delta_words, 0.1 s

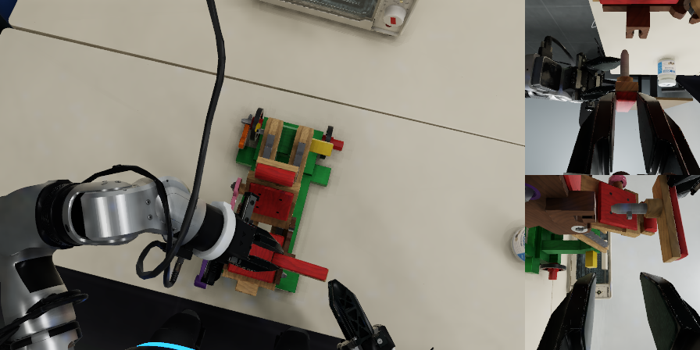R 93 654 26, -44 -1 90, 1 -100 -1, 31. L 13 604 60, 69 69 -23, 29 3 96, 15. Camera 808, 0 97 26, 100 0 0

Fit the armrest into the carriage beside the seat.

R right 0 open 1 L left 1 down 4 away 6 tipaway 2 ccw 1 tipleft 1 close 15
